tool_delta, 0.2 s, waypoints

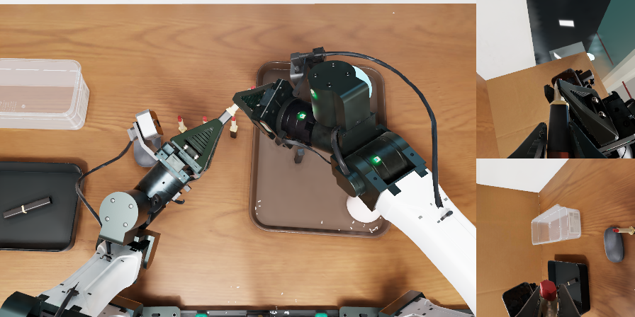R 7 596 307, -75 43 51, 45 89 -8, 9. L -34 613 270, 69 -30 66, -7 -94 -34, 14. Camera 908, 0 94 34, 100 0 0

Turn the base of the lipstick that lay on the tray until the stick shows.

R500500500500500500494 L501497500500501565486
